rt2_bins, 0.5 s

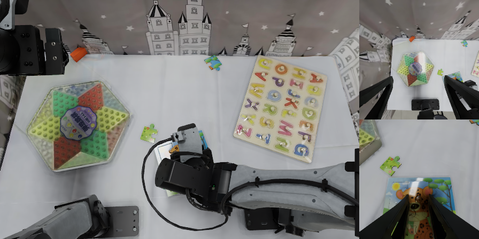R 163 12 26, 60 20 -77, 28 -96 -4, 38. L 271 271 314, 47 0 -88, 0 -100 0, 98. Camera 10 38 684, 35 -3 -94, -4 -100 1

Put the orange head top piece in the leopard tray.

0 128 128 128 128 128 128 166 128 128 128 128 128 128 0
